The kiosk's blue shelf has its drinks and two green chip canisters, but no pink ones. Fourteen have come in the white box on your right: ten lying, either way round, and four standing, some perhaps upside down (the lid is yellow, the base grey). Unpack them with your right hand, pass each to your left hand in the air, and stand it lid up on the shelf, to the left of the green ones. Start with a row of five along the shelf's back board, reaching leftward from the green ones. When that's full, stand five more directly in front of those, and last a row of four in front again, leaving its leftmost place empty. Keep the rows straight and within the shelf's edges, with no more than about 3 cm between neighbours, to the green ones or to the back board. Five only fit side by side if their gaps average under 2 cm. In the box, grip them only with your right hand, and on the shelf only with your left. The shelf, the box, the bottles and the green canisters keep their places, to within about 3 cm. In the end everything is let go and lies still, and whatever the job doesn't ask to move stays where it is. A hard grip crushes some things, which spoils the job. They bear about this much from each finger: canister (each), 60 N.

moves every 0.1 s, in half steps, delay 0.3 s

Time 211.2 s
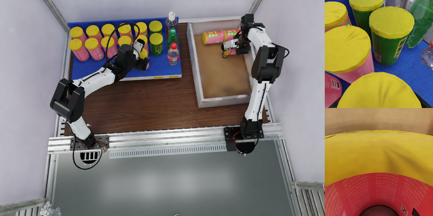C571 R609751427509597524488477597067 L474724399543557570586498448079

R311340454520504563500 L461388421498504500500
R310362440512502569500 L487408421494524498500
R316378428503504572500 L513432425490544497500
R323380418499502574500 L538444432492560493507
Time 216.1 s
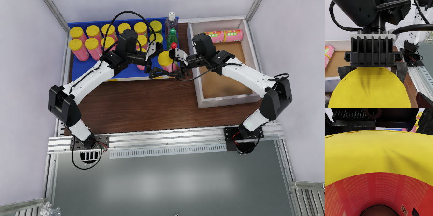C571 R504695364411545501500499600067 L507684361596529494495495400092

L509494515502492498489
L507494512502494498493
L507496510502496498482
L506496504502498498486
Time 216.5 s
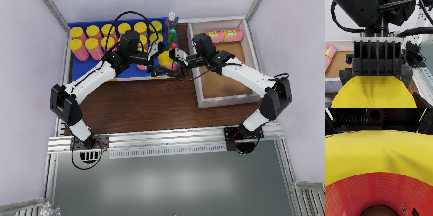C571 R504695364410544500500499600067 L508684362596529496497496400080

R502502502500502498523 L504496502500498498490
R502502500500502498523 L504496498500500498492
R502502500500502498518 L504496500500500498492
L500498500502500500493
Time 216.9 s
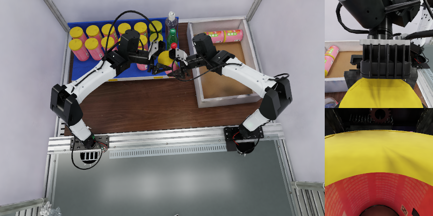C571 R504695364410544500500499600067 L509683363596528498499497400068

R524492504 L478492505
R546480507500500498500 L458488505502498500490
R577476541509506493500 L425480519498482506490
R601472575517510487500 L394472527493468512490
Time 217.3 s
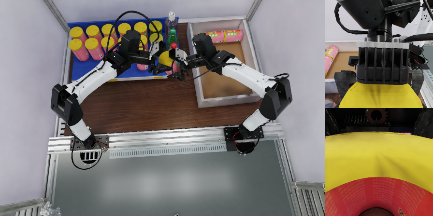C571 R505695364411545501501499600089 L510683363596528498499496400068

R611490611525512480500 L367470537489448519490
R612516630526510472500 L359476543484432525490
R611550636525508462493 L357498543478422529490
R613580642521508455493 L357522545472416532490
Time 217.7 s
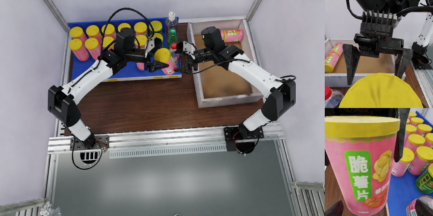C571 R515690373412547510508492599089 L503680367595529506507496400068

R624596634517506451494 L349540546470412532490
R632592627517504451500 L343548546470408530490
R641590617515500449500 L335554539474408528490
R645592610513498449500 L333558535478408527490
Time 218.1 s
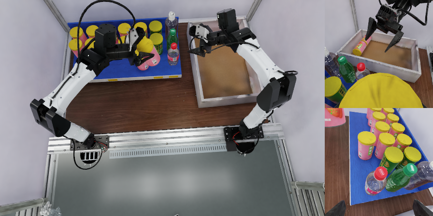C571 R531690396421555526514475596083 L485673373586538535540494409068

R650602598509496448500 L343586540482414523490
R653612588505494450500 L355608547487418521490
R657622576499492452500 L388640555489434517490
R658626570497490452500 L421646567495450512490
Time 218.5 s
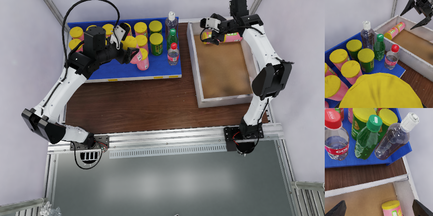C571 R551698417436567538512460591082 L466677380561550562574493433068

R638628559493488457500 L455630569504466506490
R619630548490488461500 L477618571508478503490
R572616531490488473500 L488586557510486501490
R539600519489490481500 L491554546512490497490
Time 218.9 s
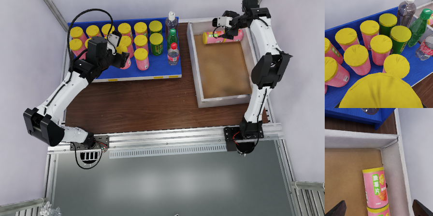C571 R575712432452577542503454589082 L453698386536560571590497456068

R514568503491492489500 L488520531512492497490
R506542500492496495500 L483504521510492497490
R502528496494496498500 L479502511506492498490
R502526496494498500500 L478510507502494502490
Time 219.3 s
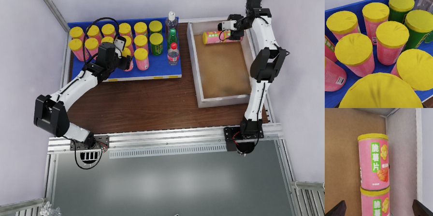C571 R586725439461583539494455589082 L453713392532562572592498461068

R500528494492498499500 L476514502500494502490
R500528494492498499500 L476516500498494504490
R500528494492498501500 L478516501498494504490
R501524492492498501500 L486508499
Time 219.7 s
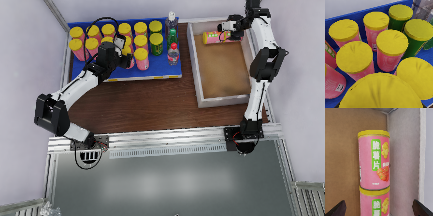C571 R587726439462584539492455589082 L454711395533557575592497461068

R501514492 L494502498
R500504494
R500496496
R500496498
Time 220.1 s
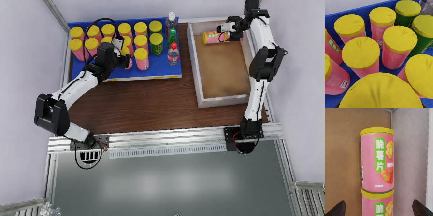C571 R587730439462585537491457590082 L451713395531558575593498464068

hold
hold
R496510506 L504512504
R491522513 L505528510
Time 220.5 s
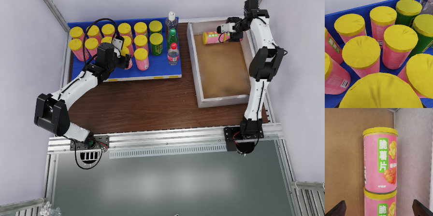C571 R587730439462585535490458590082 L451714395530558575593498464068

R482542523 L505540514
R474560532 L507548518
R463572540 L507548516
R459576545506502500500 L507540514
R453566545508502501500 L505526512
R453556545510502501500 L505518510
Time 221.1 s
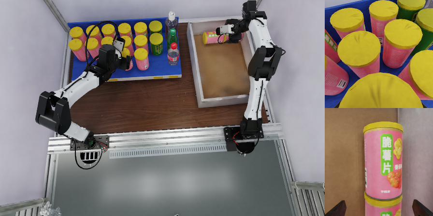C571 R586737440462586533491460591082 L451719396530559575593499464068

R464540528 L505512510
R475530514 L503510508
R484518503498504498494 L504510506
R488512501498504498494 L504510504
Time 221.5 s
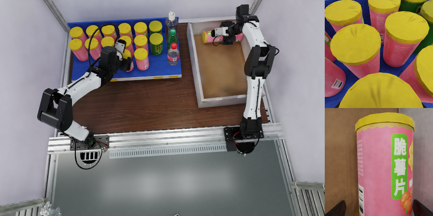C571 R582746446460584536491457590082 L452722397530558575593498464068

R488512499498502498493 L502510504
R490512497 L502512504
R492512495496502498485 L502510504500502500514
R496512496496502498486 L502508502500502500510
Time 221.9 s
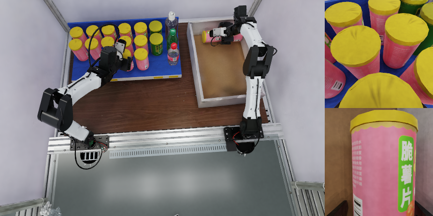C571 R581748448460584537491456589077 L452722397530558576593498464068

R500510496496502498491 L502502500500502500509
R502510494496500498493 L500504498
R503492490496500498493 L497498488
R503472486496500498493 L493488480
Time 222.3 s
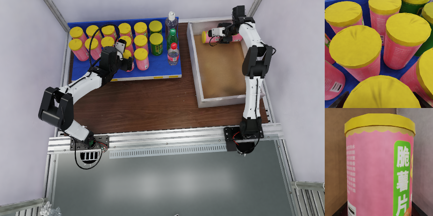C571 R579748448461584538492456589068 L452722398530557576593498464079

R504438472 L486466461
R504404462 L482444445
R508356436 L476418432
R507308416 L475410424
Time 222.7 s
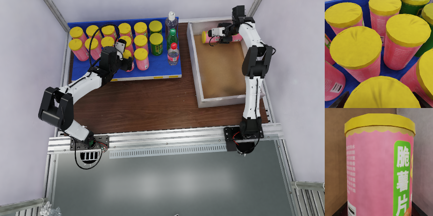C571 R579748447462585537492457590068 L452722398530557576593499464079

R496270406516500505490 L493420425494508500500
R484258401522502507490 L511428429490516497500
R446286400525508518490 L540436440489530491500
R410320404524514526504 L570434444491542485500
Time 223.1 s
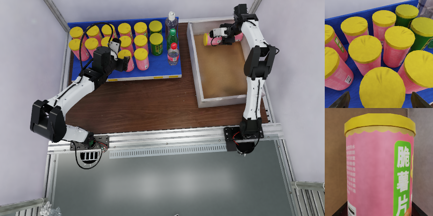C571 R580738438464588530492465593068 L448710391531554578593498464079

R380356406524520536500 L590434444493552482507
R367364417529524544490 L598434438493558480507
R371366419533528554490 L600430434495560480513
R379358420536530564504 L598428434497562478508
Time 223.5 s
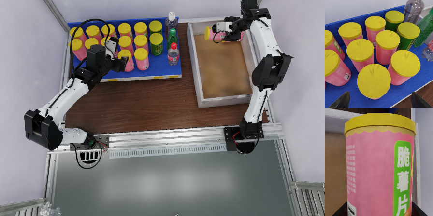C571 R572711422461584538497458591068 L451702385540555574590494456079

R387360415535528574500 L599432430497562478505
R390364409533526582490 L599436428497562478500
R392376401526520590490 L597438426495562480500
R394384397522516598490 L597436426497564480500
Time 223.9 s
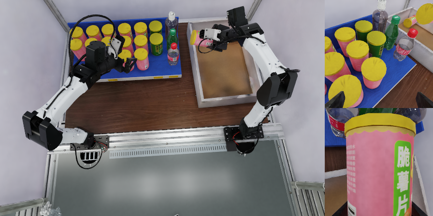C571 R552701404450574545514456588068 L462693379561550562576486437092

R399394393513510603504 L597436426497562480500
R403400393509506609500 L597438426497562480500
R398410401503500612490 L598452434497556482500
R394418407499496614490 L596460444497548484500
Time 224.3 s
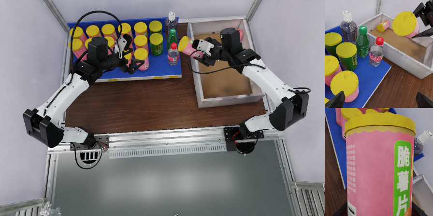C571 R538695386435557551533460586068 L473686373577544547559480422092

R392434441500496600490 L579472459499536488500
R392446471502496586504 L564474470501524490500
R416446503510502569500 L540470477503516492500
R445444516515506553490 L525466480503512492500
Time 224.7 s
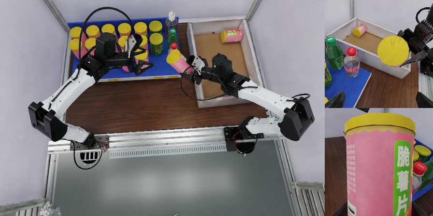C571 R520698364416530545543486589068 L487681367589538526536475410092

R479420517519506545490 L517466481503510492500
R497404512523506540504 L517468481502510494500
R506408506522504533500 L515472481500510494500
R508420505520504527490 L515472481500510494500
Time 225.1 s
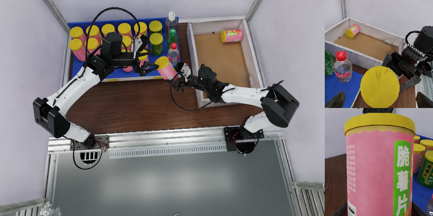C571 R506706362411519542543501590068 L491682366590537521532475409092

R508430503519502523490 L513478481500508496500
R508436501517502521504 L509490485498506498500
R508440501515502519500 L505498490
R508448501513502515490 L498502496
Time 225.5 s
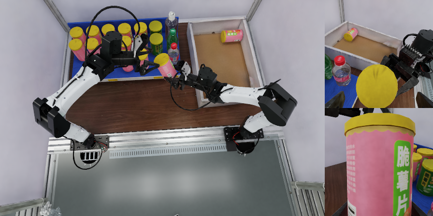C571 R505702363411511544545502589068 L492679366591535520530476408092

R508458499511500513490
R506468498509500509504 L498504500
R504482500506500504500 L498504502
R500496500502500500490
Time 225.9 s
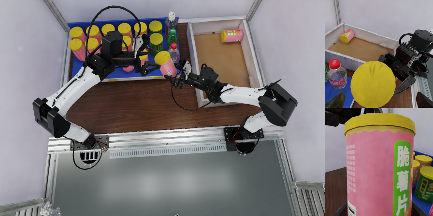C571 R505697363411504545545501589068 L494678364593533517526476407092

R500506500
R500506500500500498504
R500506500
R500506500500500498490
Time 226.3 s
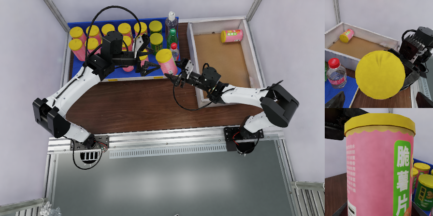C571 R506693363411498545545500589068 L494678363592534517526475407092

R498506500
R500504500500500498504
R500504500
R500504502498500498490
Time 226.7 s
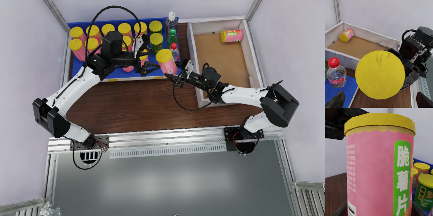C571 R506693363411499545545500589068 L494678363592534517527475407092

R498504500
R498504500498500498504 L514504505
R498504500 L532506506
R500504502498500498490 L553514509
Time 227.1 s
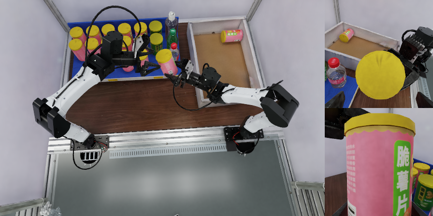C571 R506694363411499545545499589068 L494678363592534517527475407092

R500504502 L569518513
R500502502498500500504 L569516515
L563510520504496496500
R498498500500500500490 L539498517506494494494
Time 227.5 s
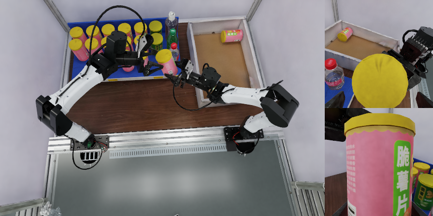C571 R506694363411499545545499589068 L498680364592535515526473407092

L521486513506494494494
R498498500500500502504 L509482509508496495489
L506482506508496495493
R500496502500500502490 L506484506508498495489
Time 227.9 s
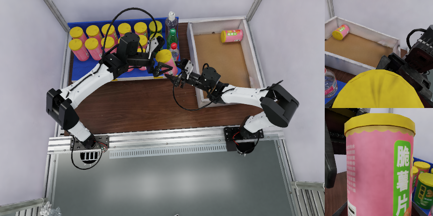C571 R506694363411500545545499589068 L506684365592537514526472408091

R500496502 L506486504506498496493
R500496500502500502504 L504490502506498496482
R498496500 L504494500504498498486
R498496500500500502523 L502494500502500498490
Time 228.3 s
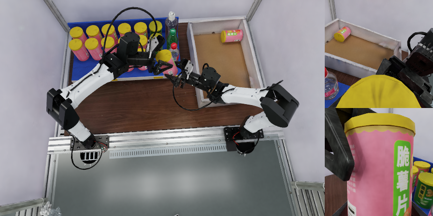C571 R506694363411500545545500589068 L507683366592536516527473408077

R500496502500500502523 L502496498502500498492
R500498502500500500518 L502496498502500498493
L500496500500500498493
R519504489 L482494499
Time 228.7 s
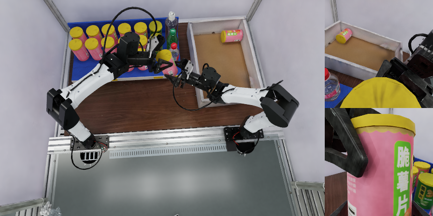C571 R506694363411499545545499589080 L507683366592535517527474407068

R539504479 L466492496
R585504457 L436484502500494504490
R622510440 L405478506500488506490
R621518492504510476500 L376472520499476508490
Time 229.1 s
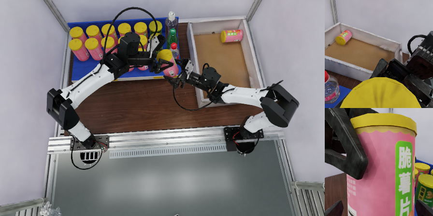C571 R506693363411498545545499589090 L508682366592534518527475407068

R595524548509520458500 L364478527499468512490
R561544614510528435500 L364494531499462518490
R540560649509532418500 L366510533495458522490
R542558659508528410493 L365524535492456526490
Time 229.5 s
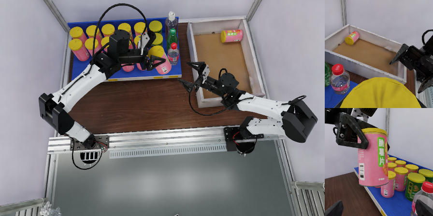C571 R523688358413494549549496587090 L497677369591533526535476409068

R552560658506524408493 L362532533492452528490
R572568651502520406494 L358534529492452528490
R587574646498516406500 L354536523492450528490
R603580635492512407500 L355538517490450527490
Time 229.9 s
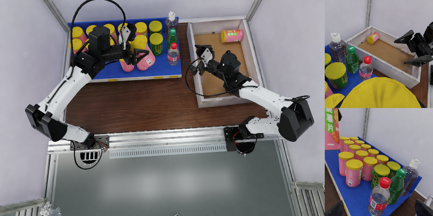C571 R529688381424513564559473576086 L479672375582537544553479418068

R616580628488510409500 L355542513490450527490
R629584611482504411500 L355552509488450529490
R638586601478500412500 L355560509488450529490
R649592584469494416500 L363578509488452527490
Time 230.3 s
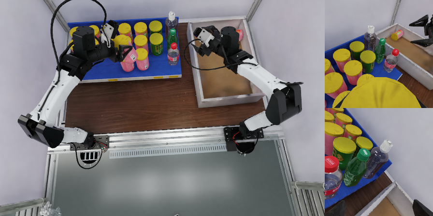C571 R540692407443537573553449567083 L460673380565544562573484434068

R656596570465492420500 L371592512488454527490
R663602551459488425500 L394612521488460523490
R666606535455484429500 L416616533493468520490
R669612519450480435500 L443618544499476516490
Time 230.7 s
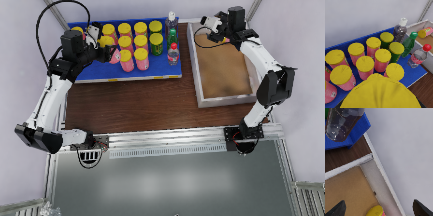C571 R560699428464557574535435567083 L441678382544551574588490454068

R668616509448476440500 L463618552503484512490
R651620494447476450500 L478608557505490508490
R631620484448476461500 L488600555506492506490
R586606478456478473500 L491568546508494505490
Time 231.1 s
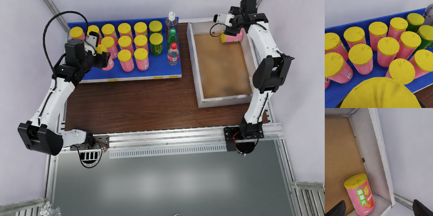C571 R585710440484575565513437576083 L431697385528559576595495469068

R550588477465482482500 L492544538510496503490
R520560473475486490500 L490520523508498503490
R506534472480490495500 L487510515506498502490
R500518476486494497500 L488510507
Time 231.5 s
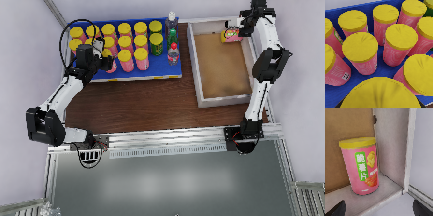C571 R604723444494585552498448585083 L430712391525561576596496471068

R500516476486496499500 L488514501
R500518476486496499500 L488518499
R500520476486496499500 L486520499
R499518478488498499500 L488520497
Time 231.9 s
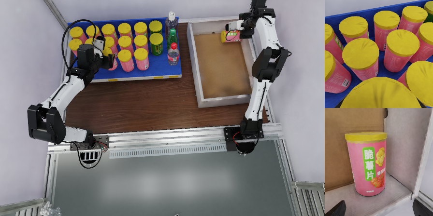C571 R607728444496588547492453588083 L431712394525557579596497472068

R499516484490498499500 L488518497
R499512490494500500500 L492510499
R500508494 L496502500
hold
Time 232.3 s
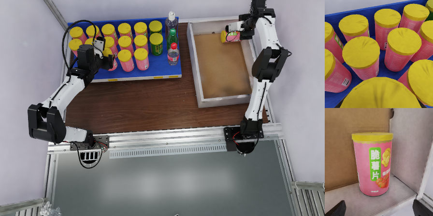C571 R607729442496590544491456589083 L430713394524558578596497472068

hold
hold
R499524510500502500500 L503512508
R499548520500504502500 L505526516
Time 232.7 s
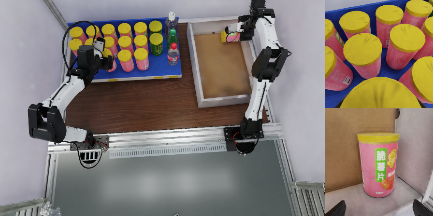C571 R607730441496591542491458590083 L429715394524558578596498472068

R498580534500506502500 L507538520
R497604546502508502500 L509542521
R499604548502508502500 L507532516
R499590548504506500500 L507520514
R496550536506504500500 L507512509
R495524520 L506508504
